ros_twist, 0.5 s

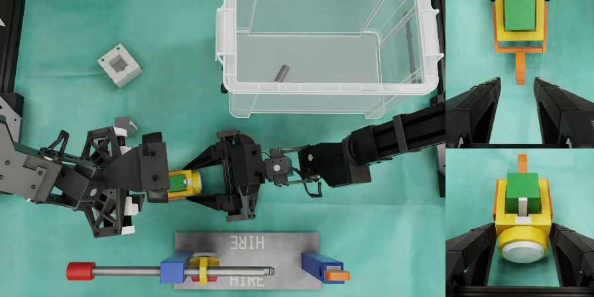R -69 57 30, -11 93 -34, 99 12 0, 42. L -78 143 82, 4 -30 -95, -99 -13 0, 27. Camera -132 2 687, 19 1 -98, 1 -100 -1

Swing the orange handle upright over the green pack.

right_twist: {linear: {x: 0.000, y: 0.000, z: 0.000}, angular: {x: 0.00, y: 0.00, z: 0.00}}
right_gripper: {position: 0.030}
left_twist: {linear: {x: -0.001, y: -0.004, z: -0.065}, angular: {x: -0.02, y: -0.01, z: 0.00}}
left_gripper: {position: 0.026}
